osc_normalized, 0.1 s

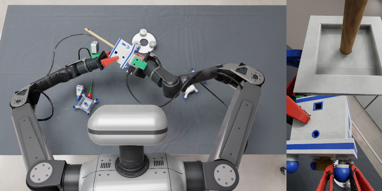R 468 -17 303, 74 52 -42, 67 -53 52, 17. L 499 68 268, 13 -92 37, -77 14 63, 70. Camera 30 -19 1142, 31 -2 -95, -3 -100 1

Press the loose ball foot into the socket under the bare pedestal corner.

[0.003, 0.005, 0.002, 0.000, 0.000, 0.000, 1.00, 0.000, 0.000, 0.000, 0.000, 0.000, 0.000, 0.42]
